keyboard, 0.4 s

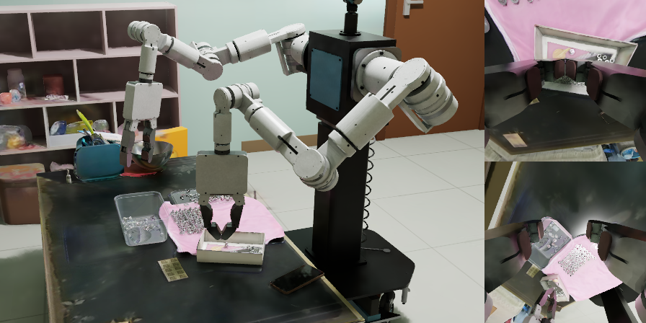R -377 692 1901, -16 98 -11, 51 17 84, 101. L -66 839 1603, -3 100 0, 100 3 0, 14. Camera 887, 0 34 94, 100 0 0

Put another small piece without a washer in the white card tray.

L> d4 f31 s4 x1
